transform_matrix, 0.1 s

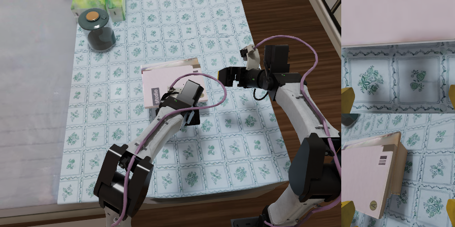R 484 -186 181, 61 47 -63, 22 -87 -43, 94. L 392 13 85, 40 3 -92, 0 -100 -3, 94. Camera 15 55 874, 45 -2 -89, -10 -99 -2
right matrix: 0.759 0.223 0.612 0.484 -0.124 -0.873 0.472 -0.186 0.640 -0.434 -0.635 0.181; gripper: 0.094
left matrix: 0.917 0.005 0.400 0.392 -0.006 -1.000 0.026 0.013 0.400 -0.026 -0.916 0.085; gripper: 0.094

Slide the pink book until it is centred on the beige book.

right matrix: 0.759 0.223 0.612 0.485 -0.124 -0.873 0.472 -0.186 0.639 -0.434 -0.635 0.181
left matrix: 0.932 0.005 0.364 0.384 -0.016 -0.998 0.055 0.019 0.363 -0.057 -0.930 0.080
